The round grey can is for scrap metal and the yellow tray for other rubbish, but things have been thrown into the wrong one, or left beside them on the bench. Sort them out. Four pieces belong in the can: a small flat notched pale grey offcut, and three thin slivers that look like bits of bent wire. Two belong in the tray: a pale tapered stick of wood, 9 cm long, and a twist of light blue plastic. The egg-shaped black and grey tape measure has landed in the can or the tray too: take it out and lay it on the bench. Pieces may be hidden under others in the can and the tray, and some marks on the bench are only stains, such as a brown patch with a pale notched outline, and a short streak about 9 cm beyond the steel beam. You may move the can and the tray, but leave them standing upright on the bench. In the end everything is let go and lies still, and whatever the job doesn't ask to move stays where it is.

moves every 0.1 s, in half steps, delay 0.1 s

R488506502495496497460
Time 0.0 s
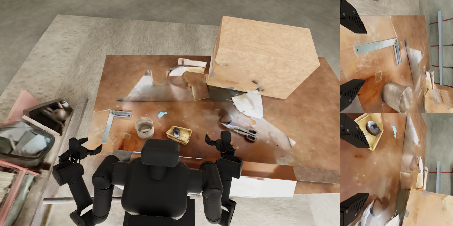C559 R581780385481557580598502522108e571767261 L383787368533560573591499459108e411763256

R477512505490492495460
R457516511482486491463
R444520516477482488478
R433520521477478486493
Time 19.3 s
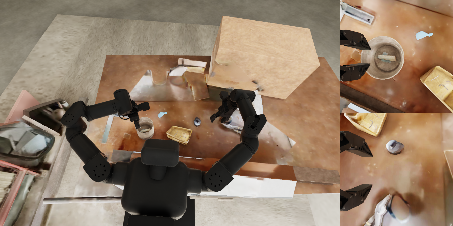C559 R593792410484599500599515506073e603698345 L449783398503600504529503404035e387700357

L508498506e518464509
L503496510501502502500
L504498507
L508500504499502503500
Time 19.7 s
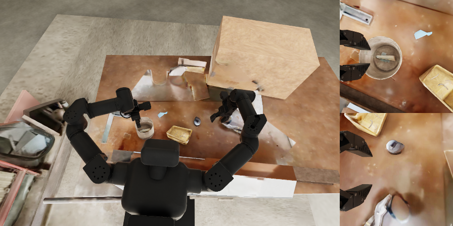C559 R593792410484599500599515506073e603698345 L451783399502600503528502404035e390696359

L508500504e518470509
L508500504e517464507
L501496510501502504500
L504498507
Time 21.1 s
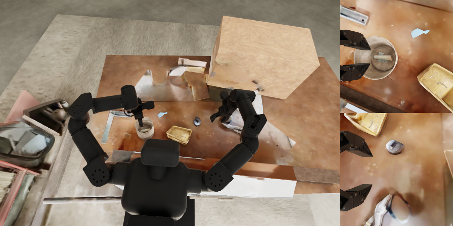C559 R593792410484599500599515506073e603698345 L455783401500600502525502403035e397688362

L519524500
L515516500
L508520499e512494505
L508524499e512494505
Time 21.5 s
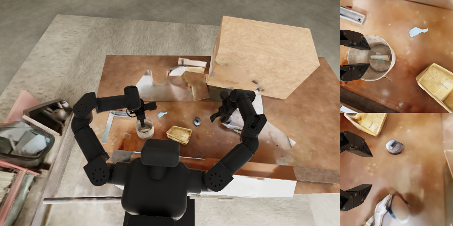C559 R593792410484599500599515506073e603698345 L458787401500600501524501403035e399689364

L501530502
L503530501
L503534497498502501500
L506532498
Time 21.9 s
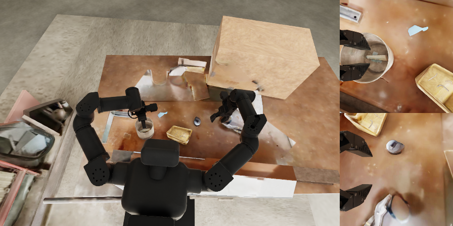C559 R593792410484599500599515506073e603698345 L459793402500600502524502403035e401690365

L505526496
L501526497
L499530498
L499534496
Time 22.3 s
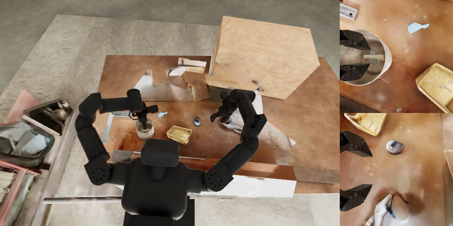C559 R593792410484599500599515506073e603698345 L459798402500600502524502403035e402693366

L499534496
L499532498
L499532498
L499530496
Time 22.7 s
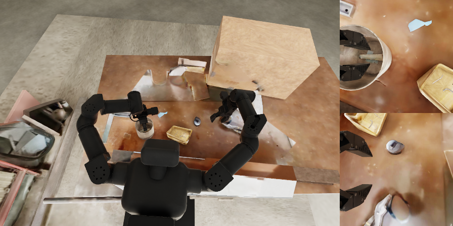C559 R593792410484599500599515506073e603698345 L460804402500600502524502403035e403696367

L499524496
L499522498
L499522498
L499522496
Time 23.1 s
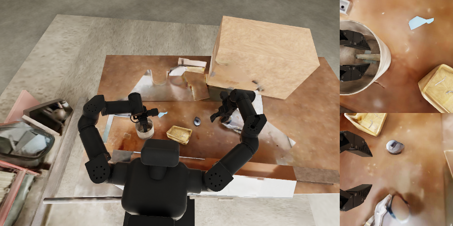C559 R593792410484599500599515506073e603698345 L459808402500600502524502403035e404699367

L499520496
L499518498
L499518498
L499516498
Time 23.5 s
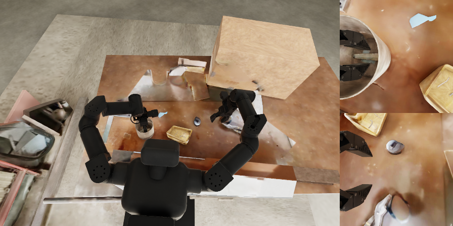C559 R593792410484599500599515506073e603698345 L459811402500600502524502403035e404700368

L499514496
L499514498
L499512498
L499512498
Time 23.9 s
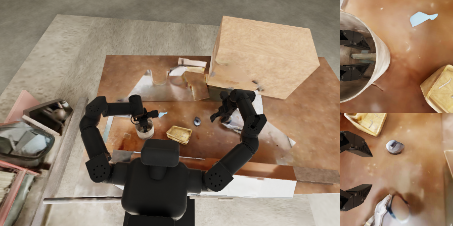C559 R593792410484599500599515506073e603698345 L459813401500600501524502403035e405702368

L499512498
L499512498
L499512496
L501512497
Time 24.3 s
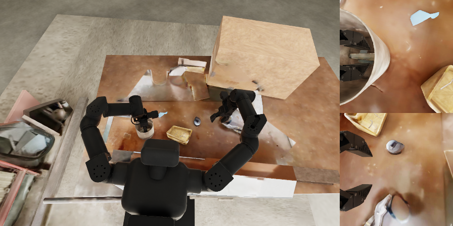C559 R593792410484599500599515506073e603698345 L459815402500600502524502403035e405703368

L501512497
L499512498e497516499
L497512497e495516497
L501510496
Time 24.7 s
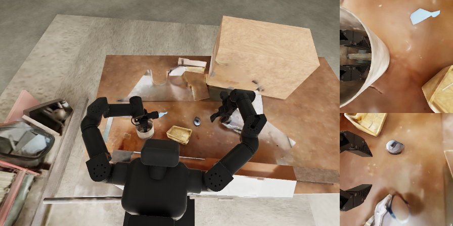C559 R593792410484599500599515506073e603698345 L459817402499600502523502403035e405704368

L501504497
hold
hold
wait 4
L500500500500500500465
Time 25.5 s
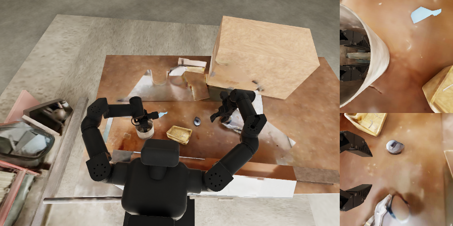C559 R593792410484599500599515506073e603698345 L459817401500600501524501403035e405705368

L500500500500500500465
L500500500500500500475
L500500500500500500482
L500500500500500500482
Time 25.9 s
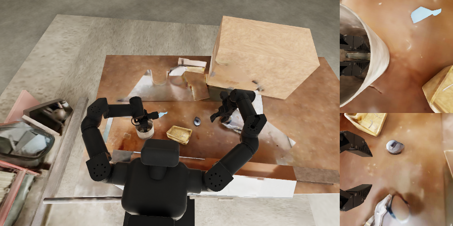C559 R593792410484599500599515506073e603698345 L459817401500600501524501403020e405705368

L500500500500500500482
L500488500
L500476500
L499470504
L499468504
L499468503
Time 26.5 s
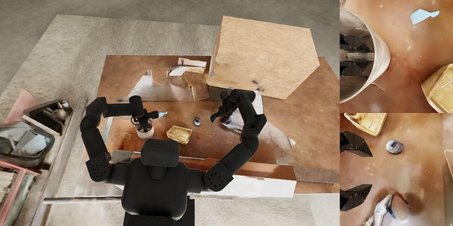C559 R593792410484599500599515506073e603698345 L459814401499600501524501403020e404703368

L501466504
L501466504
L501466504
L499468504
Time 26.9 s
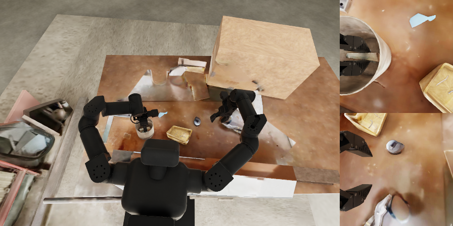C559 R593792410484599500599515506073e603698345 L459807401499600501524501403020e403700367

L499468504
L499466503
L501466504
L501466504
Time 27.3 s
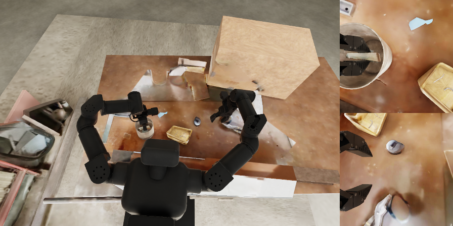C559 R593792410484599500599515506073e603698345 L459802401499600501524501403020e402697367

L501466504
L499466504
L499470504
L499470503
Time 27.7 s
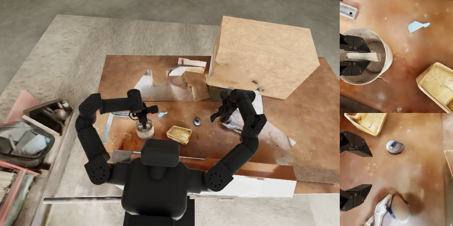C559 R593792410484599500599515506073e603698345 L459796401499600501524501403020e402693366

L501468502
L501466504
L501466504
L499468503
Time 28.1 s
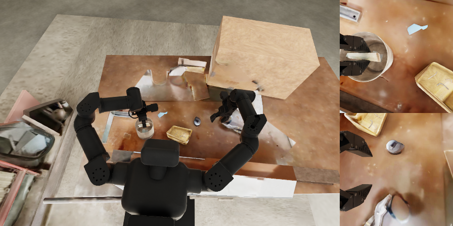C559 R593792410484599500599515506073e603698345 L459790401499600501524501403020e402690365

L499468503
L501468502e502466493
L501466504e504462492
L497470505
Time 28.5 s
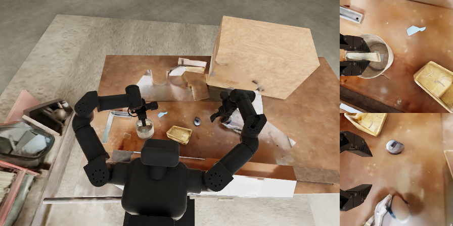C559 R593792410484599500599515506073e603698345 L460783401500600501524501403020e401686364

L499484503
L498494501
hold
hold
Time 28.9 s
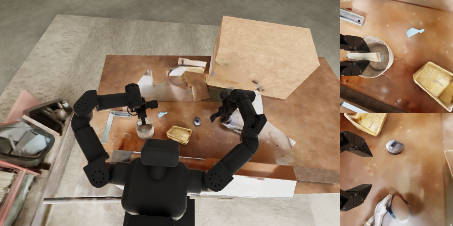C559 R593792410484599500599515506073e603698345 L460782401500600501524501403020e402683363

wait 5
L490500507500498500490
L482500516
L478500522499494498490
L484500516
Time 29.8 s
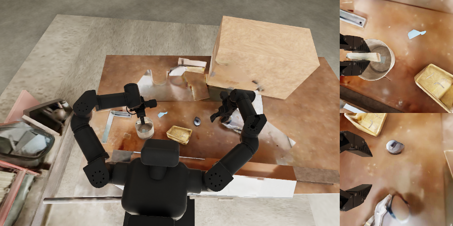C559 R593792410484599500599515506073e603698345 L457781403499600501525501403020e401683363

L482500516500496500490
L480500517500496500490
L475500520502494499490
L475500520500494500490
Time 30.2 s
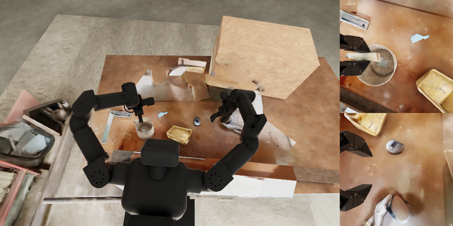C559 R593792410484599500599515506073e603698345 L453781406499600501527501404020e400683362

L477500520500494500490e497492497
L478500522
L478500522500496500490
L485500513
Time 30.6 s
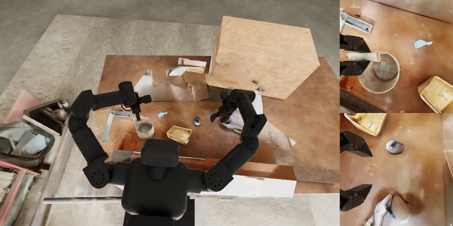C559 R593792410484599500599515506073e603698345 L448782410499600501531501405020e398682361

L485500513502496499490
L482500516502494499490
L475500520500494500490
L477500520499494498490
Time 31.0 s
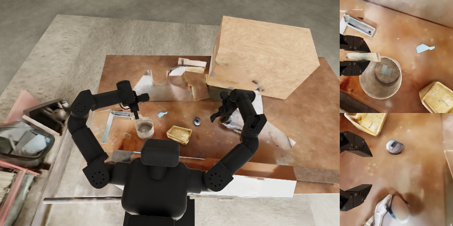C559 R593792410484599500599515506073e603698345 L444782413499600501533501406020e398682361

L477500520
L476500522500494500490
L477500520
L481500519500496500490
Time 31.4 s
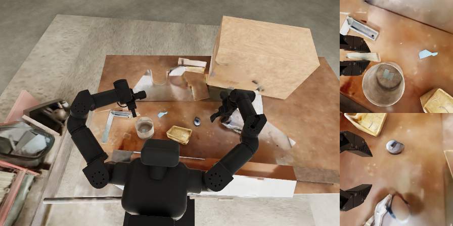C559 R593792410484599500599515506073e603698345 L440782417499600501537501407020e397683361

L484502516
L484500516502496499490
L485502513e494512500
L485502511500496500490
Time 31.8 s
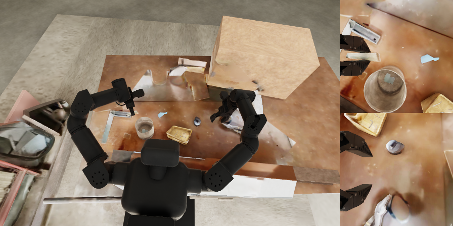C559 R593792410484599500599515506073e603698345 L437781420499600501538502408020e397683361

L490502507
L490500509499496498490
L490502509
L490504507
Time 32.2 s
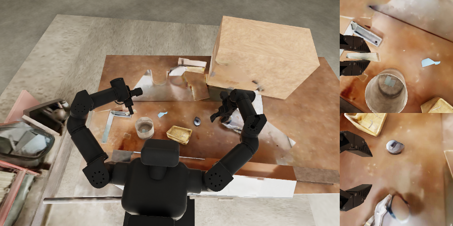C559 R593792410484599500599515506073e603698345 L435781422500600501540501408020e396684361

L489504506
L491504505500498500490
L491504505
L493504504
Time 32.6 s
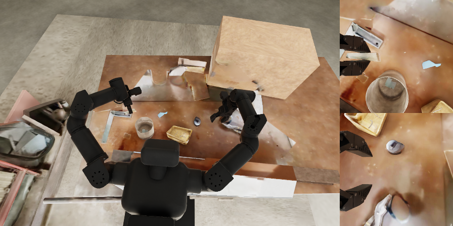C559 R593792410484599500599515506073e603698345 L433781423500600501541501409020e396684361

L493504504500496500490
L491504505
L493502504
L494502506
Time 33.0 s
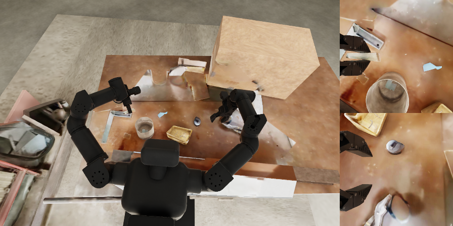C559 R593792410484599500599515506073e603698345 L431781424499600502542502409020e396684361

L494502506
L493502504498498501490
L493504504
L495504504
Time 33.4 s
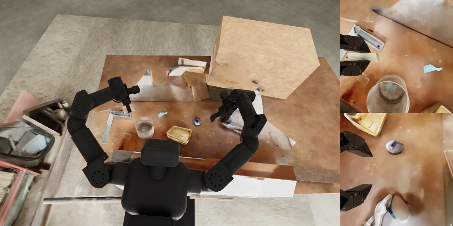C559 R593792410484599500599515506073e603698345 L430781426499600501543501410020e396685361

L498504501
hold
hold
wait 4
R492502496500494500460
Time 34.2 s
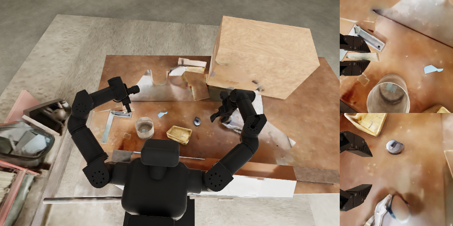C559 R593792410484599500599515506073e603698345 L430782426499600501543501410020e397685361

R484502495499488498460
R466504492501478497462
R455504489503470497480
R445506486504464499491
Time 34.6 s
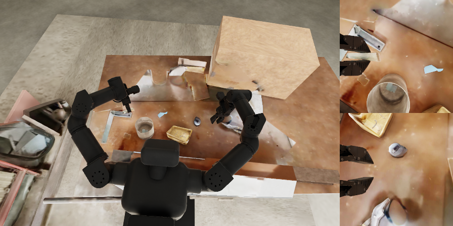C559 R589793409486599499598514517033e603697344 L430782426499600501543501410020e397685361

R446504488503464497500e501482497
R445504486503464497500e496478501
R447504485503464495500
R446506483503464495500
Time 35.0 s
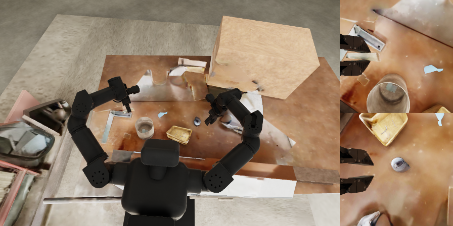C559 R577794406489599498589511544027e603695344 L430782426499600501543501410020e397685361

R443508485503462497500
R443508485503462497500
R443506485503462497500
R441506485503462497500
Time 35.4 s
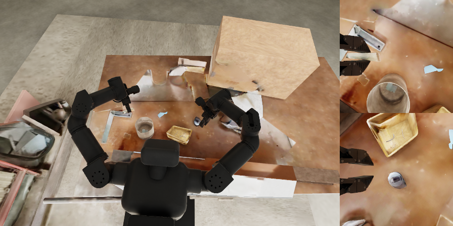C559 R567795404492600498577508564027e602694346 L430782426499600501543501410020e397685361

R443506485503464495500
R440510483503464495500
R436512483503462497500
R440516483501462497500
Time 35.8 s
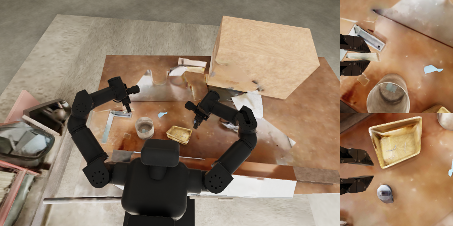C559 R554797401496600499555503583027e598693349 L430782426499600501543501410020e397685361

R447518485501464496500
R456522487503464495500
R462524487503464497500
R480516490501478497500
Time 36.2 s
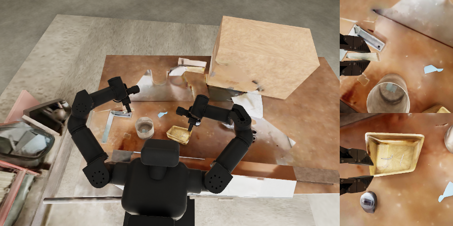C559 R545801399498600500532500595027e593693352 L430782426499600501543501410020e397685361

R489518493499492498500
R491522497500496500500
R491526497
R494524495500498500500
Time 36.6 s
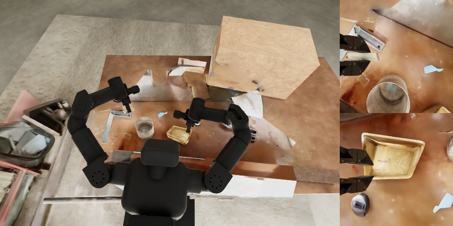C559 R543804398499600500528500596027e592693353 L430782426499600501543501410020e397685361

R495518497
R495516497499498498500
R496514499
R496514499500498500500
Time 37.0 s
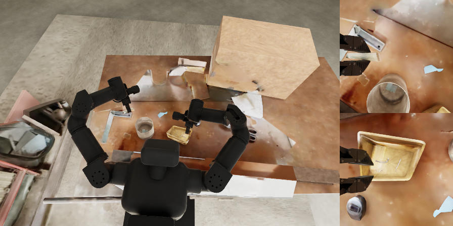C559 R541807397499600500526500597027e591695354 L430782426499600501543501410020e397685361

R497516499
R497512499
R499508498
hold
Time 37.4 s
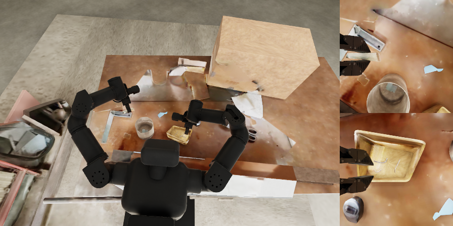C559 R541809397499600500526500597027e590697355 L430782426499600501543501410020e397685361

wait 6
R492512502506502498494
R484526503510506497494
R484534495504504499495
R491530497
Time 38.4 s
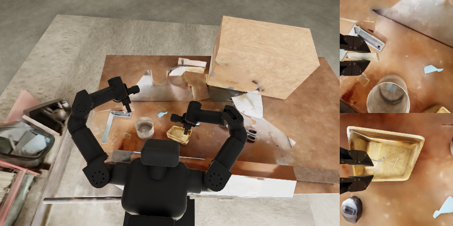C559 R539813398500600504528496596023e589699356 L430782426499600501543501410020e397685361

R496524501
R496520501
R497518499502500499500
R497514499
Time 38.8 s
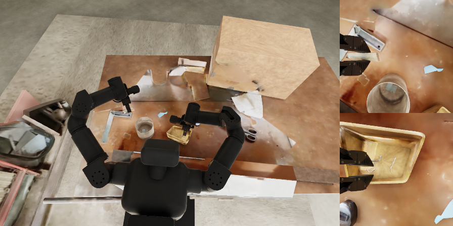C559 R538818398501600505528495596022e587703356 L430782426499600501543501410020e397685361

R497514497
R496512499
R498512501
R498510501
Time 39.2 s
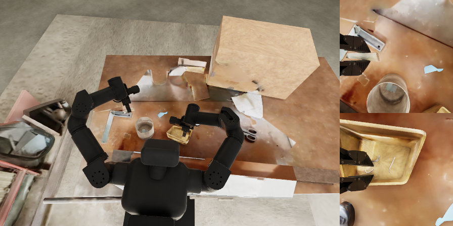C559 R537820398500600505528495596022e587705357 L430782426499600501543501410020e397685361

R501506502e500512500
R502506499
R501506497
R503506497
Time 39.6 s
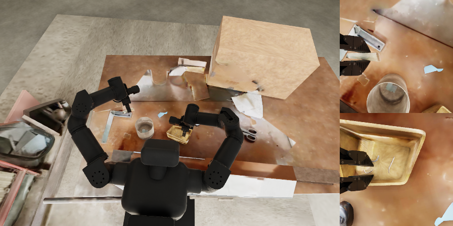C559 R537820398500600505528495596021e587705357 L430782426499600501543501410020e397685361

R503506497
R503506497
R503506497
R503506497
R503506497
R503506497
R503506497
R503506497
R503506497
R503504497500502500478
R503502497500502500478
R504502499499500498485
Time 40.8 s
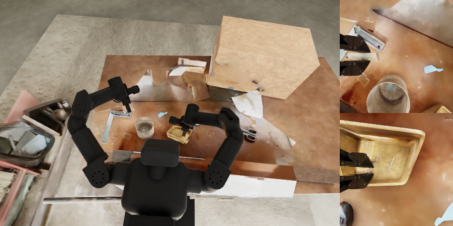C559 R537820398500600505529495596013e587706357 L430782426499600501543501410020e397685361

R503504497499500498490
R503504497499500498490
R506502498500500500490
R505502496
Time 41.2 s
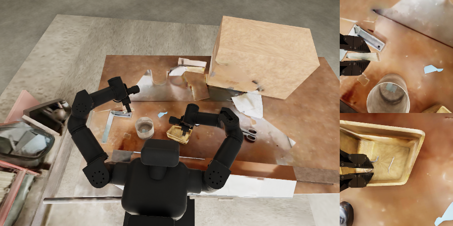C559 R537820398500600505529495596011e586706357 L430782426499600501543501410020e397685361

R505504496
R504504499
R503502497
R503502497
R503502497
R503502497
R504502499
R504502499
R501484497
R499464498
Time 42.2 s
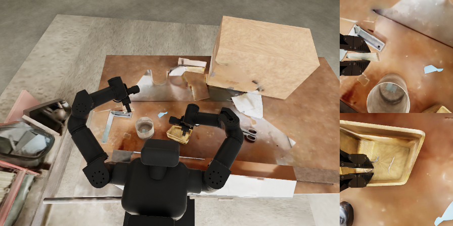C559 R538820397501600505529495596011e587704357 L430782426499600501543501410020e397685361

R478428505
R460404513
R432406517506482505490
R415418516508468506490
